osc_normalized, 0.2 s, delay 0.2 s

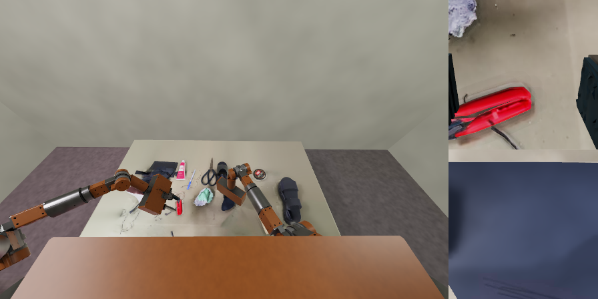R 417 -27 27, 0 1 -100, -60 -80 0, 68. L 353 257 137, -6 -50 -86, -99 11 0, 49. Base. Camera 58 -1 893, 65 1 -76, 0 -100 -1

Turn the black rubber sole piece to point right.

[0.020, -0.021, -0.003, 0.001, -0.007, 0.511, -0.20, 0.000, 0.000, 0.000, 0.000, 0.000, 0.000, -0.09, 0.000, 0.000, 0.000]
